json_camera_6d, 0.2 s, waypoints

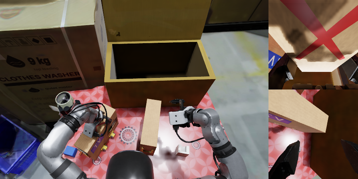R 165 96 714, -50 -1 87, -10 -99 -7, 80. L -149 139 797, 17 24 96, -88 -39 26, 72. Camera 899, 0 -55 -83
{"right": {"position": [0.165, 0.096, 0.714], "rotation": [-0.861, 0.126, -0.493, -0.105, -0.992, -0.071], "gripper": 0.080}, "left": {"position": [-0.149, 0.139, 0.797], "rotation": [-0.433, 0.890, -0.141, -0.885, -0.389, 0.258], "gripper": 0.072}}

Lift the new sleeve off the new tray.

{"right": {"position": [0.138, 0.091, 0.724], "rotation": [-0.905, 0.228, -0.359, -0.236, -0.972, -0.022], "gripper": 0.080}, "left": {"position": [-0.149, 0.139, 0.797], "rotation": [-0.433, 0.891, -0.141, -0.885, -0.389, 0.257], "gripper": 0.031}}
